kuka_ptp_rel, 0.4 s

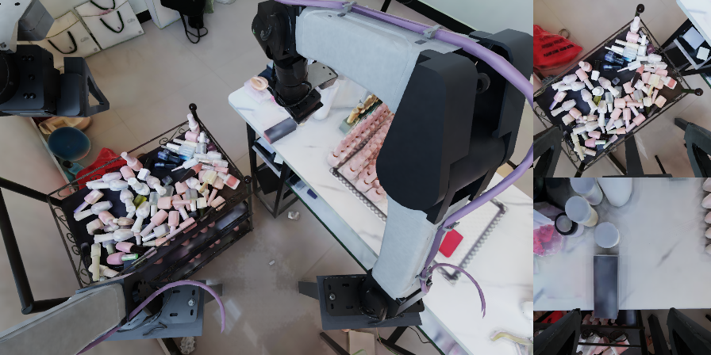R joints 25 120 103 -66 17 80, 414 -91 242, 24 -21 -95, -82 -56 -8, 63. L joints 12 75 90 -80 6 11, 274 272 416, 44 -1 -90, -1 -100 1, 90. Camera 41 5 665, 41 -4 -91, -4 -100 3

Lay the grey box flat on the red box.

R: PTP_REL {A1 0.46, A2 7.86, A3 7.72, A4 -1.29, A5 -0.10, A6 1.15}
R: GRIP(62.2)
